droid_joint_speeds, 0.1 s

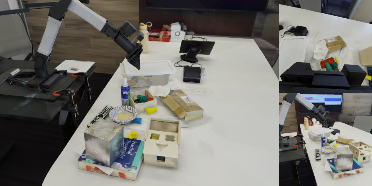R joints 15 118 82 -8 4 2, 507 121 234, 71 11 -70, 18 -98 3, 36. Camera 704 -1005 726, -14 85 -50, 99 16 0

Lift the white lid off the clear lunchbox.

[0.25, 0.28, 0.36, -0.16, 0.09, 0.12, 0.44]
